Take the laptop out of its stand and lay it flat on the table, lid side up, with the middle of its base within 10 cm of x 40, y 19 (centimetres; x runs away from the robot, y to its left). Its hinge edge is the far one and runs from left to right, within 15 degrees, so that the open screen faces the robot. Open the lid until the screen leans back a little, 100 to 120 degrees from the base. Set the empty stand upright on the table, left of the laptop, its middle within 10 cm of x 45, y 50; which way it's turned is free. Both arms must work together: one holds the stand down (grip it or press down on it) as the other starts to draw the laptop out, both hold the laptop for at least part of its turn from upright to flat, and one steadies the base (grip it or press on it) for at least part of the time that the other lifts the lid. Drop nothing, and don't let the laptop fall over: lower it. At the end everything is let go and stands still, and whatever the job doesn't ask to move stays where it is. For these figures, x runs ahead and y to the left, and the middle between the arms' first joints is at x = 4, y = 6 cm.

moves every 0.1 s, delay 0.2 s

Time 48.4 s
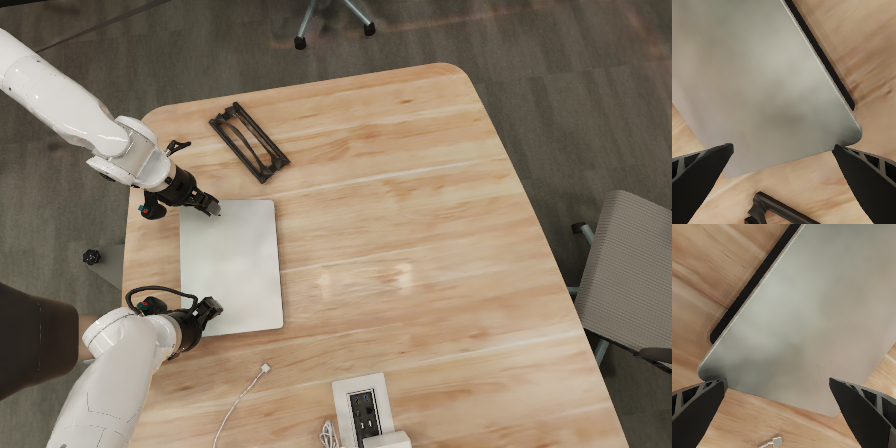C576 R435722250516598515568478570083e431602187 L428721316524596488416527547081e347636363

R496499489501492499460 L492500507495503494500
R493500488500492499460 L492501510495502494500
R489499490501492500460 L490501507496501494500
R489499491501492500460 L488501506496501495500
R489499491500492500464 L486500501496502494494
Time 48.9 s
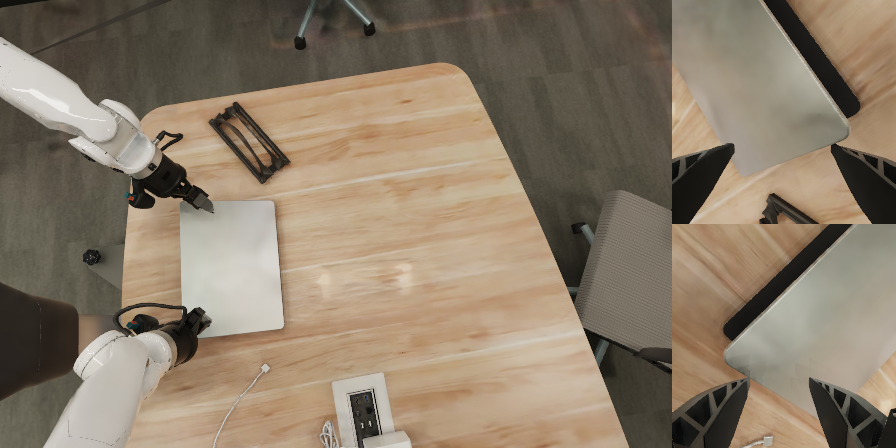C576 R433721245514597521556475579037e429599182 L426721318537590476423544547080e338624361

R489499491500492499481 L486501501496502494494
R489499491501492499500 L484501499495502495495
R488500491501492500500 L486501500495501494500e499477494
R489501492502492500500 L485501499496501494500e503477494
R490502493502493499500 L485501500496502495500
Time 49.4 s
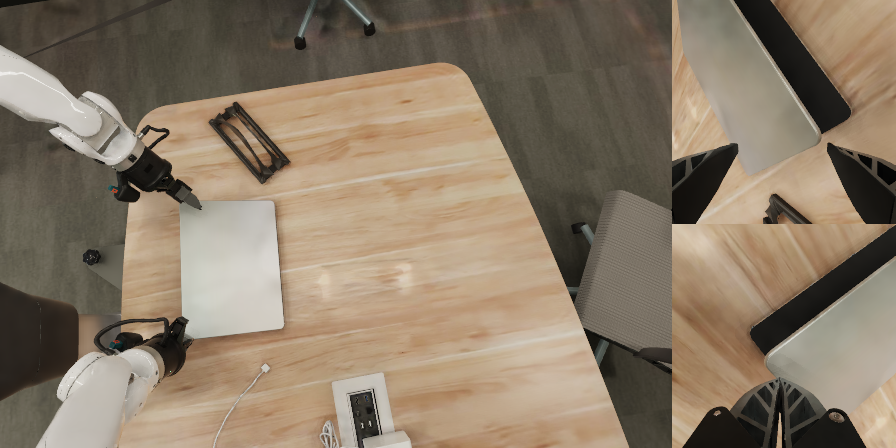C576 R427720241512596524543473586000e427596179 L420720318547582467431558544073e334614358

R492506495504494498500 L486500500496502494500
R494510498506495498500 L486501501496501494500
R493513498506496499500 L486501501496501494495e512487498
R494514499507496498500 L488501501496501494495e517488500
R495514499507496498500 L490502498496502495495
